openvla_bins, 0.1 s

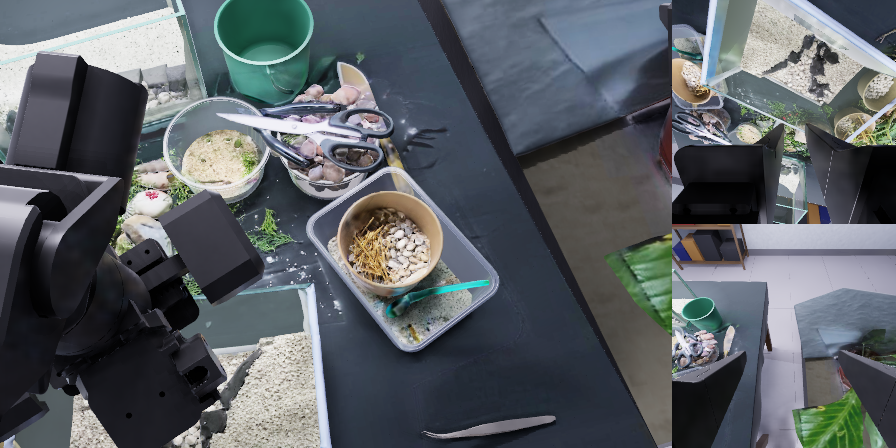R 286 -165 560, -26 -39 88, 94 -31 15, 86. L -137 68 519, -2 23 97, -84 53 -14, 19. Camera 718, 0 -43 -91

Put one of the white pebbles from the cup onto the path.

128 128 128 128 128 128 255 129 129 128 127 130 134 56
